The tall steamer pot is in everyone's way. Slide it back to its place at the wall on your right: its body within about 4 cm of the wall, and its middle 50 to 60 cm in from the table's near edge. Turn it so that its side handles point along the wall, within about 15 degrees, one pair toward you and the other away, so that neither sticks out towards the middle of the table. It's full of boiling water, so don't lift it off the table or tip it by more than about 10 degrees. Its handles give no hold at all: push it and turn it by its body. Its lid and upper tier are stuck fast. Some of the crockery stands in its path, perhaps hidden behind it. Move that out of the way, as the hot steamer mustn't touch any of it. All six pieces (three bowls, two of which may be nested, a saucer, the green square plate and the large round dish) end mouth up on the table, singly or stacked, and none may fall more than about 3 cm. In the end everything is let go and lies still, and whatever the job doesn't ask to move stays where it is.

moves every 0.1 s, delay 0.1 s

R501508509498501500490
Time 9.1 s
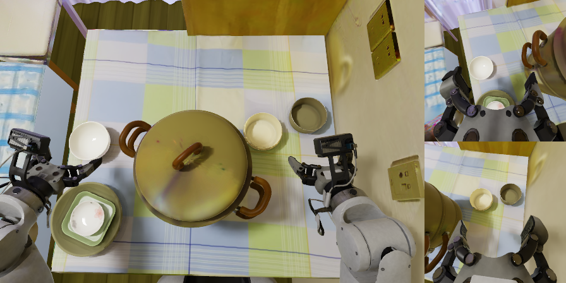C575 R561665290485558580598501518121e574660169 L419660290523557579596499473121e432655174

R501516518495502499490
R501521525493504499476
R499521528493504499481
R499520526494503499488
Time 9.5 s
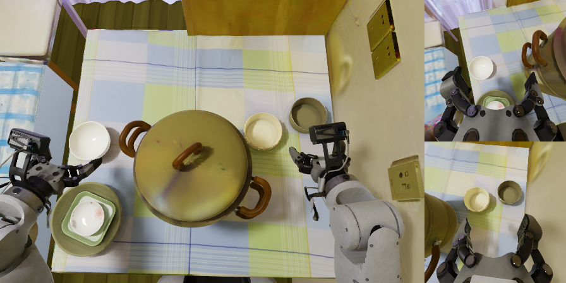C575 R562674299490566575599500513096e573660178 L419660290523557579596499473121e432655174

R499520527494503499478
R499522528492504499480
R498522529492504499488
R498512519496502500500
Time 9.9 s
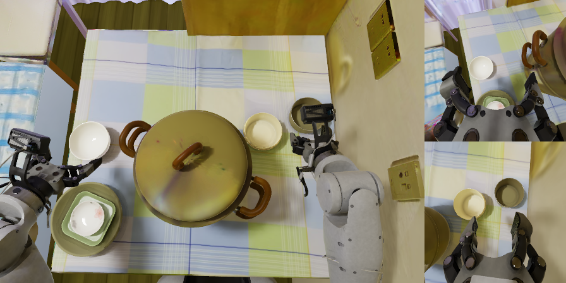C575 R562683309496574568600498508075e571658190 L419660290523557579596499473121e432655174

R498511517496502500482
R499515519494503500482
R498515520494503500488
R498511517496502499500
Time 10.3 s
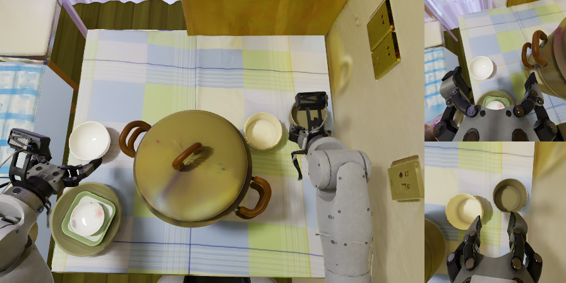C575 R563689316499578562600498504057e569656199 L419660290523557579596499473121e432655174

R498506512497501499500
R498505509497501500490
R498505508498502500490
R498505507498502500493
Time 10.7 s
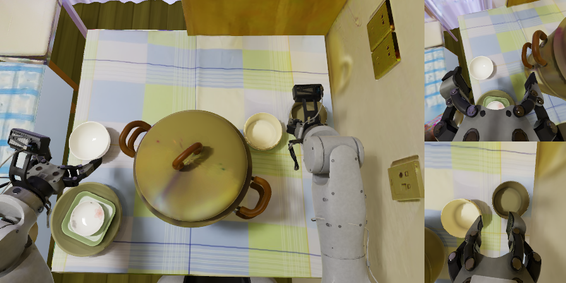C575 R563692320501581559600497502048e568653205 L419660290523557579596499473121e432655174

R497504507
R498503507498501500500
R498504506
R498503506498500500500
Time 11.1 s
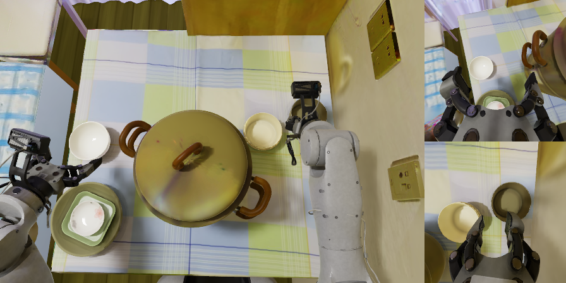C575 R563694322502582557600497501046e567652208 L419660290523557579596499473121e432655174

R498503504
R498500503
R498500501
R498499501
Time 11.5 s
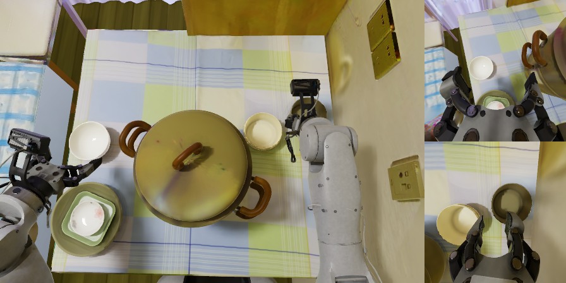C575 R563695323502583556600497501046e567651210 L419660290523557579596499473121e432655174

R498499501
R498499501
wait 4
R500505504
R500509508
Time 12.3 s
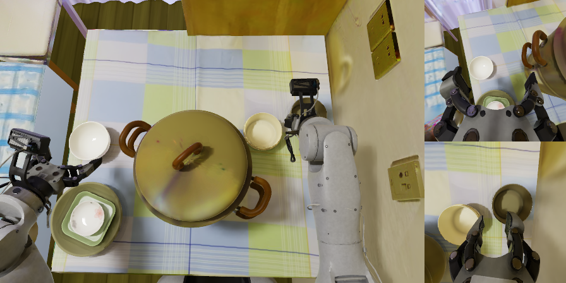C575 R562695324502583556600497501046e566650211 L419660290523557579596499473121e432655174

R500514509
R501516510
R501517509
R500516508
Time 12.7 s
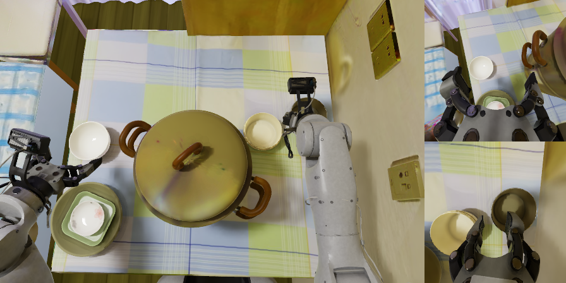C575 R563702328502583556600497501046e566648214 L419660290523557579596499473121e432655174

R500516507
R500516507
R500513506
R500509505
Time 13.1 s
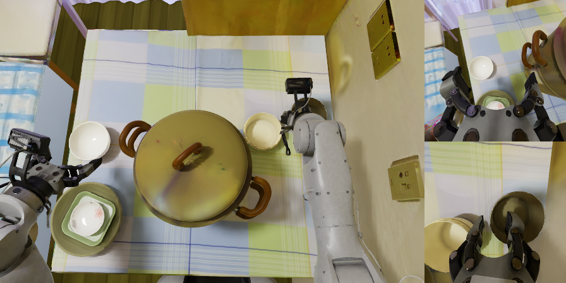C575 R563708331502583556600497501046e565646217 L419660290523557579596499473121e432655174

R500505503
hold
R499500500500501500460
R499499500500501500460
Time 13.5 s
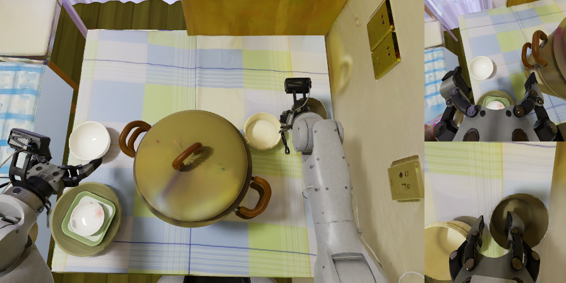C575 R563709332502583556600497501034e565645218 L419660290523557579596499473121e432655174

R500500500500500500467
R501500500500500500486
R501500499500500500492
R501500500500500500492
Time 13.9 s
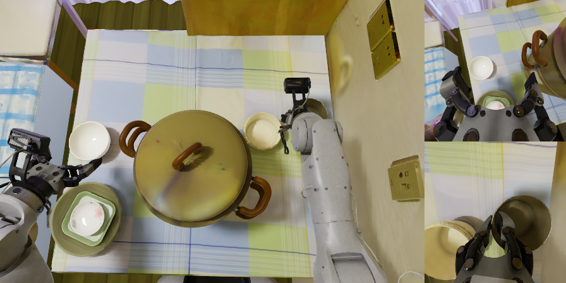C575 R562709332502583556600497501009e565645218 L419660290523557579596499473121e432655174

R501500500500500500492
R501494500
R501487500
R502484501
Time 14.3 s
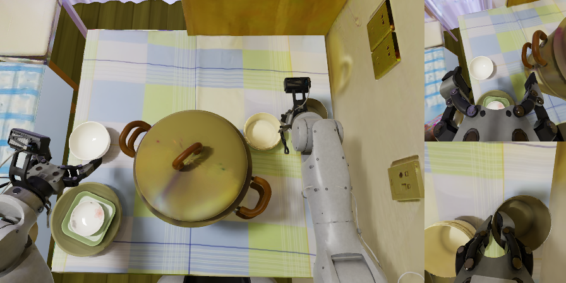C575 R562706331502583556600497501009e565645218 L419660290523557579596499473121e432655174

R503484500
R502491500
R502497500
R502501499
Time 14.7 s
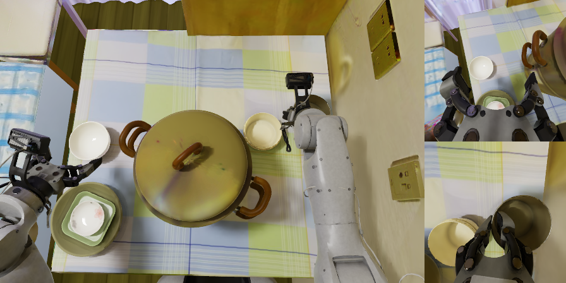C575 R562702332502583556600497501009e565645218 L419660290523557579596499473121e432655174

R502500500
R502500500
R502500500
R502500500
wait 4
R502500490500501500492
R503500480500502500492
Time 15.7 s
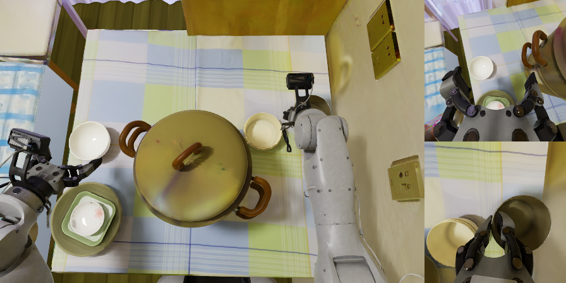C575 R563702330502583556600497500009e565647215 L419660290523557579596499473121e432655174

R504502469500503500492
R504502464
R503502471500502500492
R504502471500503500492
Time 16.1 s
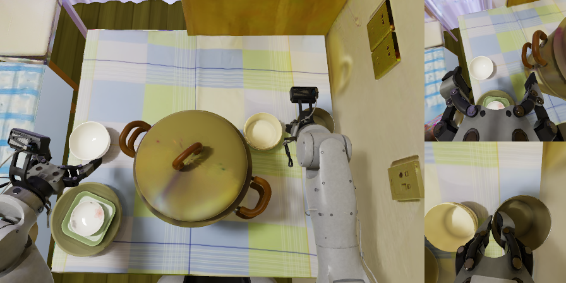C575 R564702319505583556600497497009e566653205 L419660290523557579596499473121e432655174

R504501467
R504503468499502500492
R505503467499503500492
R504501464500503500492
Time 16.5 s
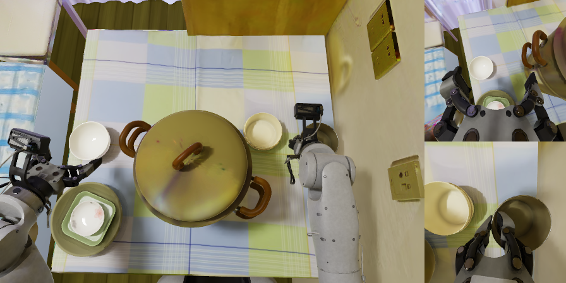C575 R566702307506583556600497493009e567658193 L419660290523557579596499473121e432655174

R504502467
R504502467500502500492
R505501464500503500492
R504502467499503500492
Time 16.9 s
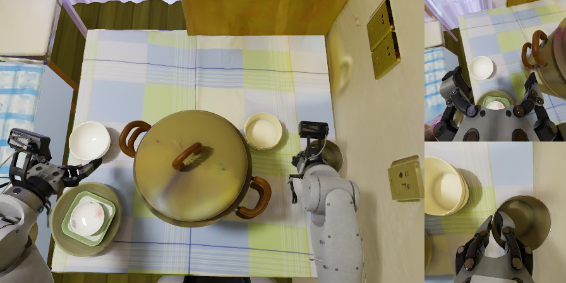C575 R568702293509582556599497490009e568660181 L419660290523557579596499473121e432655174

R504502467499504500492
R504501466500504501492
R502503467499504501492
R501505473499504500492
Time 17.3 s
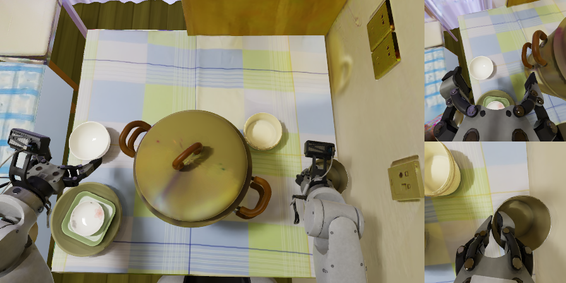C575 R570702281512583555599496484009e568660169 L419660290523557579596499473121e432655174

R500505478500504501492
R498505482500503501492
R499504487500503501492
R498506491
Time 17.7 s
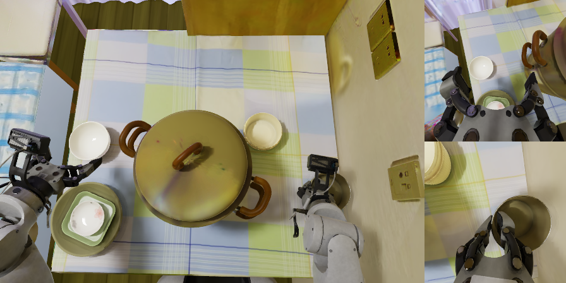C575 R571704274514583555598496480009e567659162 L419660290523557579596499473121e432655174

R498507494500502501492
R498508495
R498507496
R499508497
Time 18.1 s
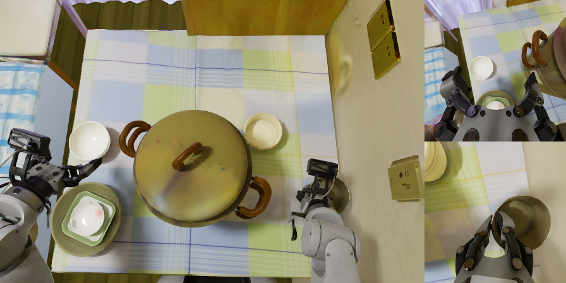C575 R571706272515582555598496478009e566659159 L419660290523557579596499473121e432655174

R499508498
R498508498
R497505499
R497503499
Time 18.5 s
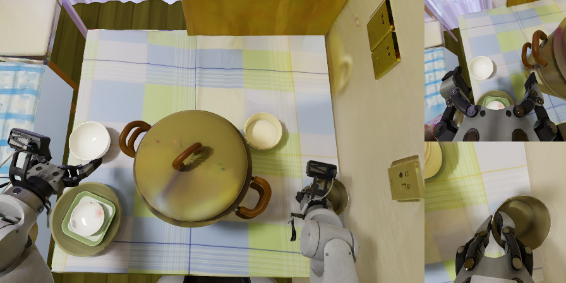C575 R571708272515582554598496478009e566659159 L419660290523557579596499473121e432655174

R498501500499501501534
R498501500499501501534
R498500500500500501527
R498501499500500500508
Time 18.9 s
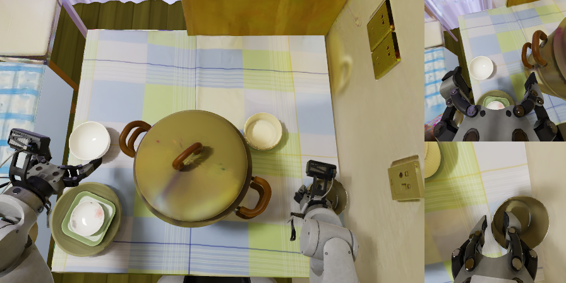C575 R571708272515583554597497478041e566659159 L419660290523557579596499473121e432655174

R498501499
hold
hold
hold
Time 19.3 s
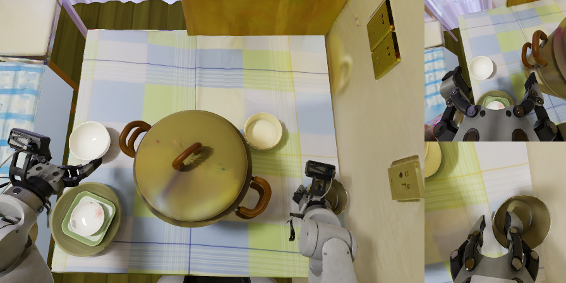C575 R570709271515583554597496478042e566659159 L419660290523557579596499473121e432655174

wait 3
R499493497
R498487494
R496480493501500501500
R495476492
R492477504504498503500
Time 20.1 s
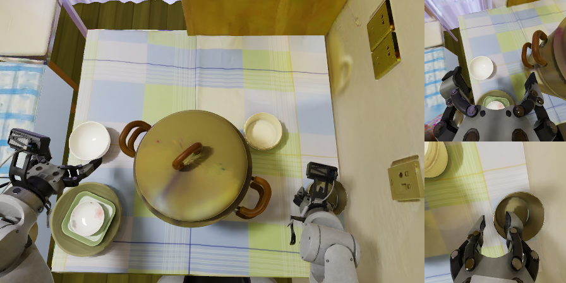C575 R569702269515583554597497477042e566659158 L419660290523557579596499473121e432655174

R488481515507496505500
R488487526508496506500
R488491533508496506500
R489495532507496506500
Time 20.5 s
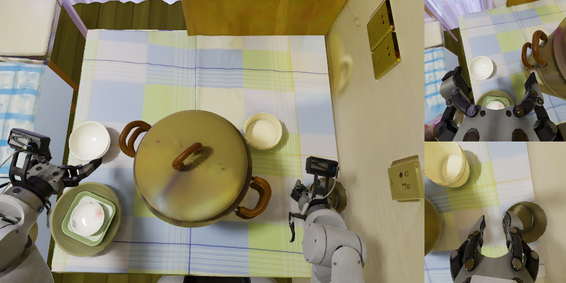C575 R563696278504578563598508483042e565659161 L419660290523557579596499473121e432655174

R489497532506497505500
R488498533506498504500
R486497535506497505500
R486498533504497504500
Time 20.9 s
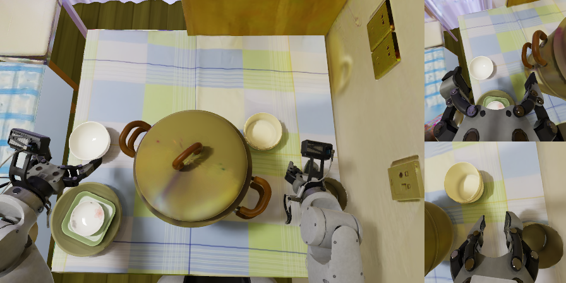C575 R558696291496572569598516489042e563660169 L419660290523557579596499473121e432655174

R491499529503499502500
R491499524502499502500
R492499519502498502500
R494499514
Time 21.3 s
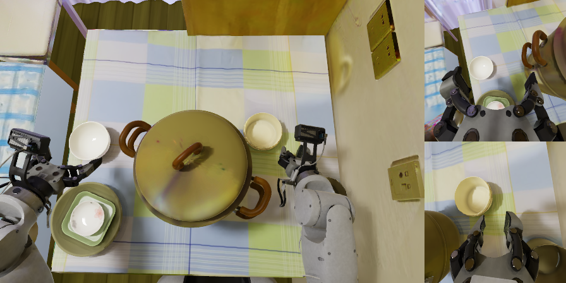C575 R554695300493570571598519491042e562660177 L419660290523557579596499473121e432655174

R496500511
R495499510
R496498509
R497499508
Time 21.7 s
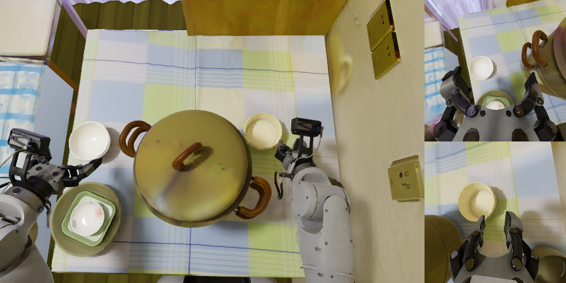C575 R552695304492570571598520492042e561660181 L419660290523557579596499473121e432655174

R498500507501500501500
R498500507
R497500507
R498499506
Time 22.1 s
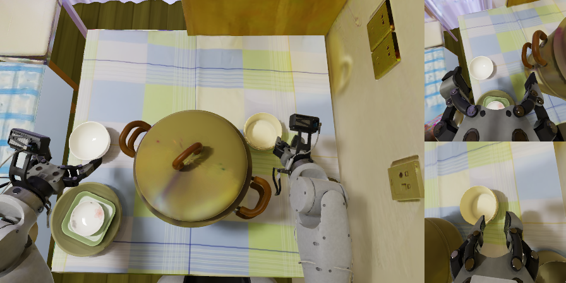C575 R551696307491569571598520492042e561660183 L419660290523557579596499473121e432655174

R499498503
hold
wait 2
R501503504
R501506509
